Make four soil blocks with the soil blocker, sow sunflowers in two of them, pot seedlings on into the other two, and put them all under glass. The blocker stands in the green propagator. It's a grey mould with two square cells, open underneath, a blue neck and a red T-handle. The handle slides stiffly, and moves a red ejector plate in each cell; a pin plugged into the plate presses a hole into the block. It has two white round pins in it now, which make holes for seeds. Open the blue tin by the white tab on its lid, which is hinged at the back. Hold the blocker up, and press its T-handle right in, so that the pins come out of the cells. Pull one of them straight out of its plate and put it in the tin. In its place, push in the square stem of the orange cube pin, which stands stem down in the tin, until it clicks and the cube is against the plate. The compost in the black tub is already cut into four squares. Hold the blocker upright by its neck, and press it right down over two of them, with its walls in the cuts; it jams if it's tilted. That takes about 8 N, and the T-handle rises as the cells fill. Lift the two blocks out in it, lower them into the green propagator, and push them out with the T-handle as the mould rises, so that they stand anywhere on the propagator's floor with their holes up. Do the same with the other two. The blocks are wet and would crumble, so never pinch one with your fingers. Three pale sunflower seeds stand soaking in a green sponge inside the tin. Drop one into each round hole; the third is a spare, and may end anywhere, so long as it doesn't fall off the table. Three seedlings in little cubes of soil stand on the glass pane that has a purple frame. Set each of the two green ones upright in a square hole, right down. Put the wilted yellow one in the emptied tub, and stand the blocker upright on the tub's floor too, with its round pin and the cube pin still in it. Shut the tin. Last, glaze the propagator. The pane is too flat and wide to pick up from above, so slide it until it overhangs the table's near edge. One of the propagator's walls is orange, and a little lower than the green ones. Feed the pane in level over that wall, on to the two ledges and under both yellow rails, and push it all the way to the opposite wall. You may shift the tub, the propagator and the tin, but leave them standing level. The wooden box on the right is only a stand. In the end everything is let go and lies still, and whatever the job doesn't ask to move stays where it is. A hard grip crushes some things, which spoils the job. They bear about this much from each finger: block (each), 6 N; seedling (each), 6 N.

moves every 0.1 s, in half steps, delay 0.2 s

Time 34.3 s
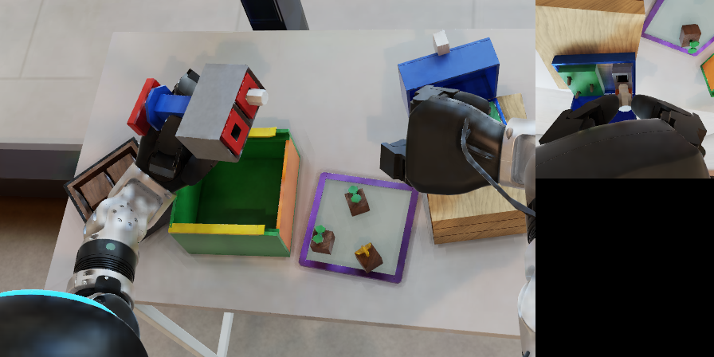C561 R501680344494583555401501488012e520638285 L442659349537408488534501594019e419664294

hold
hold
R500506500
R500512500
R500516500
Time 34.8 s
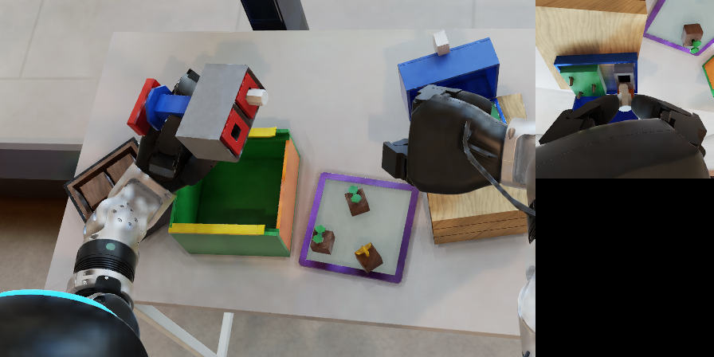C561 R502680344495583555401501488012e520638285 L442659349537408488534501594019e419664294

R502516500
R500518500
R502518500
R502512498
